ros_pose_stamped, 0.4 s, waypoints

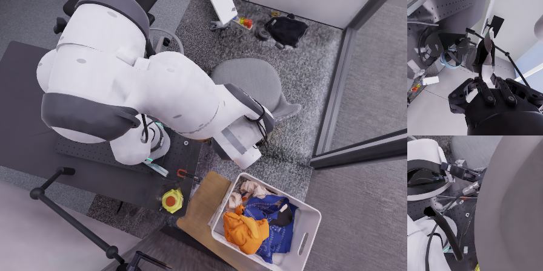R 119 198 372, -79 60 -14, -32 -20 92, 30. Camera 266 -134 1094, -7 24 -97, 96 26 0
pose: {position: {x: 0.1192, y: 0.1984, z: 0.3721}, orientation: {x: 0.454, y: -0.605, z: -0.629, w: 0.179}}
gripper: {position: 0.0300}

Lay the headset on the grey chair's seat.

pose: {position: {x: 0.2583, y: 0.2816, z: 0.4037}, orientation: {x: 0.637, y: -0.607, z: -0.453, w: 0.143}}
gripper: {position: 0.0000}
